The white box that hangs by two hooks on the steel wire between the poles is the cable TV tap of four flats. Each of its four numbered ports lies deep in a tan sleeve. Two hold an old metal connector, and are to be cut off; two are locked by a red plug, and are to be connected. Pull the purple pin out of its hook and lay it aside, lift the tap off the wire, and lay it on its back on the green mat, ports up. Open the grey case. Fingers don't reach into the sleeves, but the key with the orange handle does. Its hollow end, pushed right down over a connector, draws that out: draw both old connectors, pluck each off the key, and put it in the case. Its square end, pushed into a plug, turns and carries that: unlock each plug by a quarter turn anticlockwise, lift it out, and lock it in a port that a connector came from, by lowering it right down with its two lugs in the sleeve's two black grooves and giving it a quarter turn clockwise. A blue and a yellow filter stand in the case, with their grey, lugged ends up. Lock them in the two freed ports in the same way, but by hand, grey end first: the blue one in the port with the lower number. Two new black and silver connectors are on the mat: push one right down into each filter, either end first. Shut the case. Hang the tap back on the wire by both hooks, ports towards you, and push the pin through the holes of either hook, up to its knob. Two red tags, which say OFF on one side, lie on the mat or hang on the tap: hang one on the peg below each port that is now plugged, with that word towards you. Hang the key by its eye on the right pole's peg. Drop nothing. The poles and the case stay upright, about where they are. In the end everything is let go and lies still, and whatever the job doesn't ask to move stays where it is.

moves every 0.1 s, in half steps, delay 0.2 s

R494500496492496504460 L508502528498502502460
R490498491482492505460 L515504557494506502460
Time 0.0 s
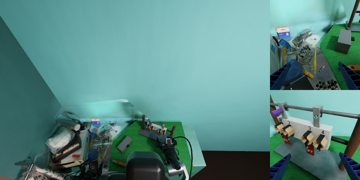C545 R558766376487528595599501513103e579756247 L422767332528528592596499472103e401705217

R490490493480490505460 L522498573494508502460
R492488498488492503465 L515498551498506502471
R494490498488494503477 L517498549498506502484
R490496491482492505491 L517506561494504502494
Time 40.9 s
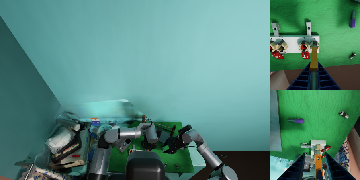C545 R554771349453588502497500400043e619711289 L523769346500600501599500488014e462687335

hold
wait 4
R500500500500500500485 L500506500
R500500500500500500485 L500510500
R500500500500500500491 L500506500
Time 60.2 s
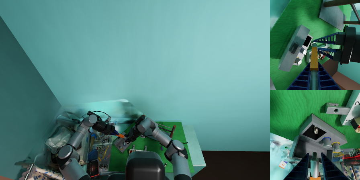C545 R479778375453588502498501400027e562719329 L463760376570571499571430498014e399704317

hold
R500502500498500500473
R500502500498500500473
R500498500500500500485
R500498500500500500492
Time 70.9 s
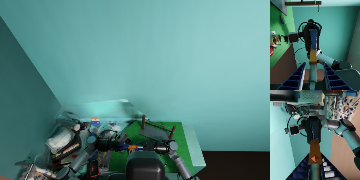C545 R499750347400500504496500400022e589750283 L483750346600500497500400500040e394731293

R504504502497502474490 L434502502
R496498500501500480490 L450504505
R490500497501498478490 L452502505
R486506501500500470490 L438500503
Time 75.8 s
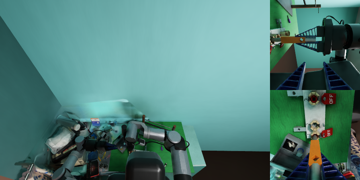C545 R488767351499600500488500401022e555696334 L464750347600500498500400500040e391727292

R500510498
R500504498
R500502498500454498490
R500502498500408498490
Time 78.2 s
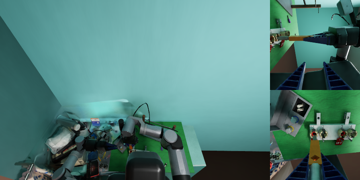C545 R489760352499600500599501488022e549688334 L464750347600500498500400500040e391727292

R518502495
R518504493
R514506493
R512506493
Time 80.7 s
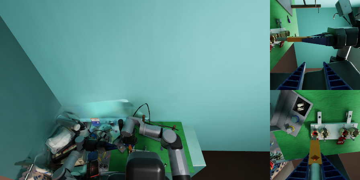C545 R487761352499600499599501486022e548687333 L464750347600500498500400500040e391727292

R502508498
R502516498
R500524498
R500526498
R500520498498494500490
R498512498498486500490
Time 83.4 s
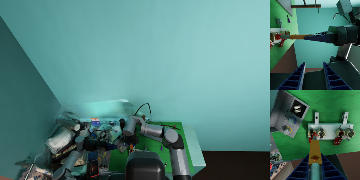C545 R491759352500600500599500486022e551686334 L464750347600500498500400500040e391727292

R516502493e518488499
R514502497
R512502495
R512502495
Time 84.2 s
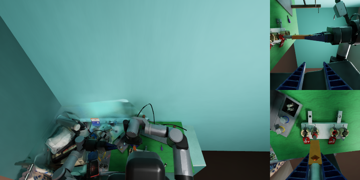C545 R496760350500600500599500486022e557685334 L464750347600500498500400500040e391727292

hold
R500502502
R500504504500504500490
R502506504
R502508504498506500490
R500510502
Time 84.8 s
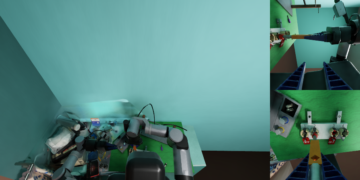C545 R497761351500600500599500485022e557685334 L464750347600500498500400500040e391727292

R500510502
R500512500
R500512500
R498516500
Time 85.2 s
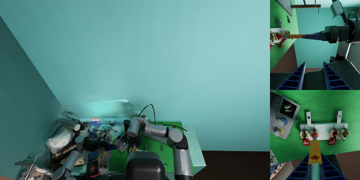C545 R497763351500600499598500483022e557686334 L464750347600500498500400500040e391727292

R500518500
R500520498
R500518500
R500516498
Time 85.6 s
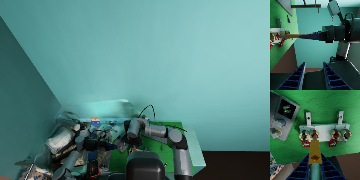C545 R497766351500600499598500483022e557687334 L464750347600500498500400500040e391727292

R500514498
R500508500500506500490
R500502500500512500490
R500502500500556500490
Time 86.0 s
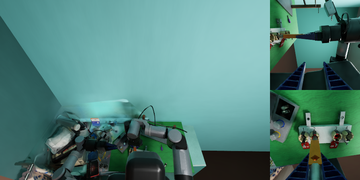C545 R497768351500600499598500482022e557689334 L464750347600500498500400500040e391727292

R500502498500598500490
R502502498500606500490
R502502498500606500490e526512499
R502502498500606500490e524516499
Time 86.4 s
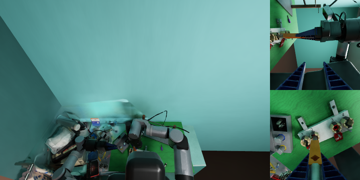C545 R497768351499600499569500428022e560689334 L464750347600500498500400500040e391727292

R500502498500608500490
R500502498500606500490
R500502498500606500490
R502498500500548500490
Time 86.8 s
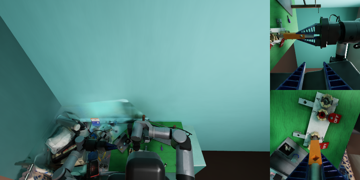C545 R497768351499600500494500400022e564690334 L464750347600500498500400500040e391727292

R502494504500492500490e502510500
R502486504500488500490e502508500
R500482502
R500474500
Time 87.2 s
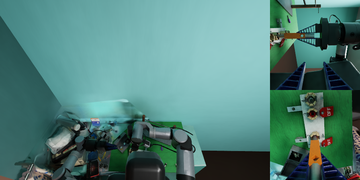C545 R497767352499600500477500403022e565689334 L464750347600500498500400500040e391727292

R500468500
R504468500
R508470498
R532480494500496500490
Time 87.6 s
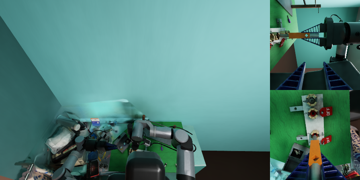C545 R497763352499600500477500403022e566688333 L464750347600500498500400500040e391727292

R549490489500494500490
R551498487500496500490
R531498490
R525500491500496500490
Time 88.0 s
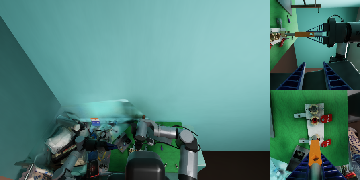C545 R505760351499600501479500402022e572686332 L464750347600500498500400500040e391727292

R523504491
R520504493
R516504495500496500490
R514502497
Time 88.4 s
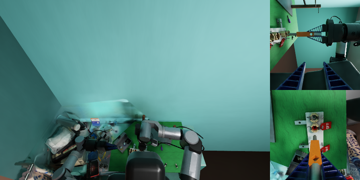C545 R511760349499600501481500402022e578686330 L464750347600500498500400500040e391727292

R512502497
R512502497
R512502497
R510502499e510512497
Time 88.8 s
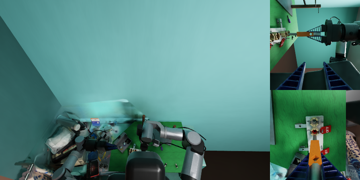C545 R514761348499600501482500402022e581686329 L464750347600500498500400500040e391727292

Re506512498
hold
hold
hold
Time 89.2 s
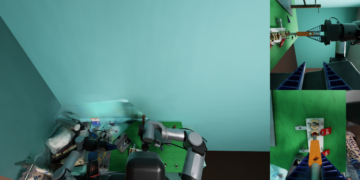C545 R515761348499600501482500402022e582687329 L464750347600500498500400500040e391727292

hold
R500506500
R500514500
R500522498
R498526498
R498518498
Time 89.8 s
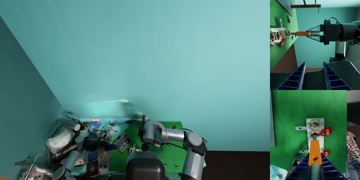C545 R515763348499600501482501402022e582688329 L464750347600500498500400500040e391727292

R500510498
R500508500
R500508500
R500510500
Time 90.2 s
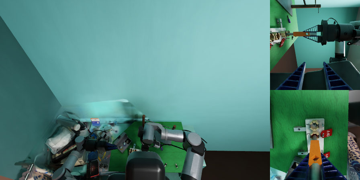C545 R515766348499600501483501402022e582690329 L464750347600500498500400500040e391727292

R500510500
R500512500
R500512500
R500508500
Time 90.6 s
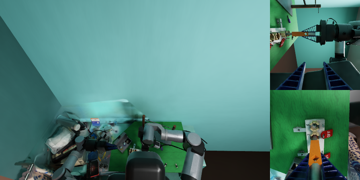C545 R515767348499600501483501402022e582691329 L464750347600500498500400500040e391727292

hold
R500502500498454500490
R500502500498408500490
R502502502500398500490
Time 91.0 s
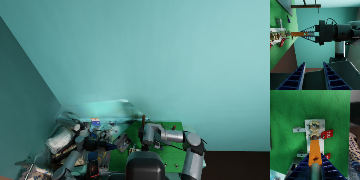C545 R515768348499600501491501400022e582691329 L464750347600500498500400500040e391727292

R502502502500398500490e484520505
R500502500498398498490e480522507
R500502500498400500490
R500502502500398500490
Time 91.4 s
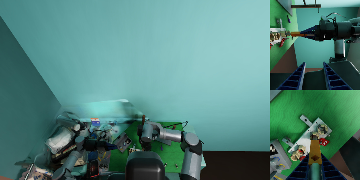C545 R515768348499600500571500430022e579693330 L464750347600500498500400500040e391727292

R500502500500398500490
R500502500500434498490
R500502500500470498490
R500502500500502500490
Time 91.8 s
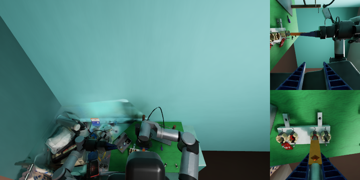C545 R515768348499600500599501486022e576694331 L464750347600500498500400500040e391727292

R500502500500526500490
R502498506498518500490
R501492510
R501472510
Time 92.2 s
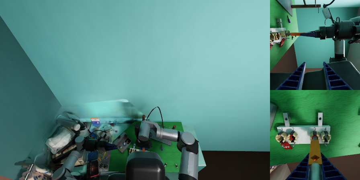C545 R515768348500600499599500484022e575693332 L464750347600500498500400500040e391727292

R500454506e500462500
R500458504e502460498
R502472504
R514484497
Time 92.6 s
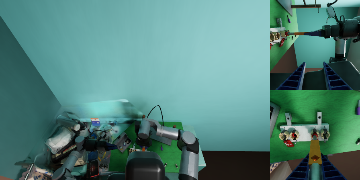C545 R515762349500600499599500483022e575690331 L464750347600500498500400500040e391727292

R526488493
R520492493
R516498493
R516502493e518486493
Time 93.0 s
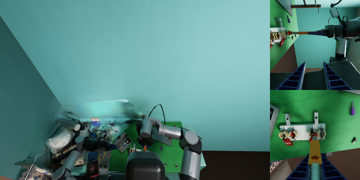C545 R518759349500600499599500483022e577687331 L464750347600500498500400500040e391727292

R516504495e518484493
R514504497
R514502497
R514502497
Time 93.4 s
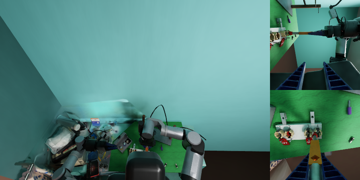C545 R521760347500600499599500483022e581685329 L464750347600500498500400500040e391727292

R512504495
R506502496
hold
hold
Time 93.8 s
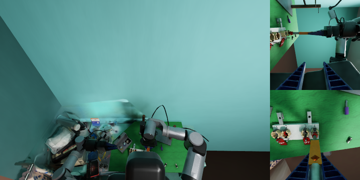C545 R523760347500600499599500483022e583685328 L464750347600500498500400500040e391727292

hold
R502506502 L502510504503502516492
R502512504 L503520510504502532492
R502514502 L503518510506504538495
R500514502 L506520506504504538500
